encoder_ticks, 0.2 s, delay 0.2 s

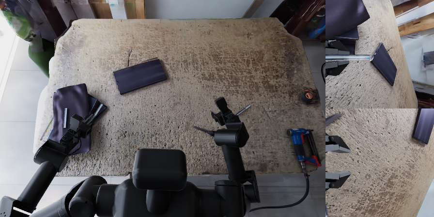R joints -3 -26 6 -125 26 75 52, 472 -297 118, 61 17 -77, 49 -85 20, 40. L joints 55 57 31 -126 48 17 -6, 389 380 148, 81 -28 -51, -39 -91 -11, 13. Camera 20 -13 1244, 37 2 -93, 5 -100 0
2016,1748,2112,627,2342,2896,2645,40,2679,2702,2402,617,2589,2247,1985,13

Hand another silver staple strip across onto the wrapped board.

1928,1955,1953,761,2427,2997,2486,40,2620,2581,2467,653,2738,2392,2157,0
